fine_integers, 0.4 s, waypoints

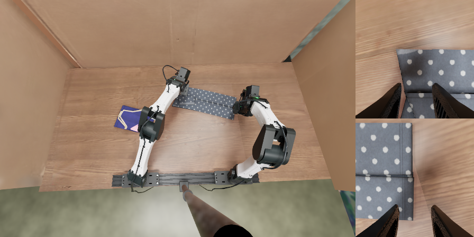R 378 -327 62, 27 -5 -96, -27 -96 -2, 39. L 534 19 60, 45 -8 -89, -23 -97 -3, 39. Camera 29 39 930, 33 0 -94, -2 -100 -1
37760,-32711,6246,30649,-4228,4324,3930,53394,1887,5973,30068,-3602,7243,3918

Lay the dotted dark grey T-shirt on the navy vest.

37715,-32410,5315,30655,-4159,3981,4040,54896,3270,5257,30423,-813,7767,4010
